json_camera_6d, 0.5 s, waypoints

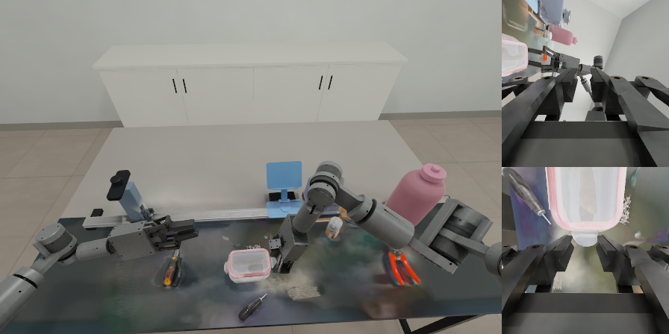R 80 300 756, -21 69 69, -7 -72 69, 35. L -162 166 642, 98 -22 -4, -21 -85 -49, 20. Base. Camera 818, 0 -70 -71
{"right": {"position": [0.080, 0.300, 0.756], "rotation": [-0.974, -0.096, -0.203, -0.075, -0.716, 0.694], "gripper": 0.035}, "left": {"position": [-0.162, 0.166, 0.642], "rotation": [-0.068, -0.485, 0.872, -0.210, -0.847, -0.488], "gripper": 0.020}, "base": [0.000, 0.000, 0.000]}

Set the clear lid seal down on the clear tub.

{"right": {"position": [0.077, 0.311, 0.769], "rotation": [-0.975, -0.107, -0.195, -0.060, -0.719, 0.693], "gripper": 0.000}, "left": {"position": [-0.162, 0.166, 0.642], "rotation": [-0.069, -0.485, 0.872, -0.210, -0.847, -0.488], "gripper": 0.022}, "base": [0.000, 0.000, -0.001]}
